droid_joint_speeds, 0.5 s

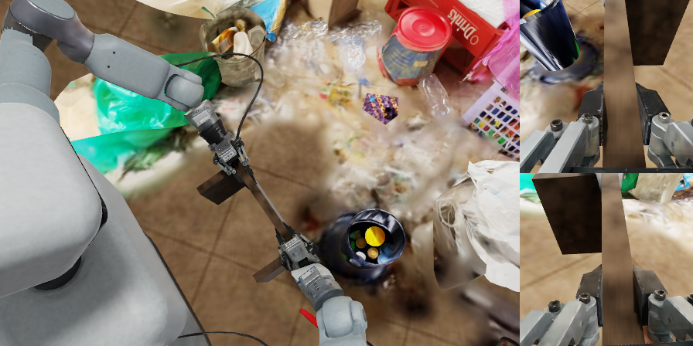R joints -19 36 -62 91 27 19 -25, 349 -29 224, 9 86 -50, 98 1 20, 22. L joints 23 -27 58 -88 -28 -27 31, 348 112 223, 11 -86 -49, -98 -1 -20, 22. Camera 170 -207 1371, 18 27 -95, 84 -54 0

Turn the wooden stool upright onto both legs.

[-0.20, -0.28, -0.05, 0.41, -0.79, 0.06, 0.74, 1.00, 0.24, 0.27, 0.02, -0.44, 0.82, -0.06, -0.89, 1.00]
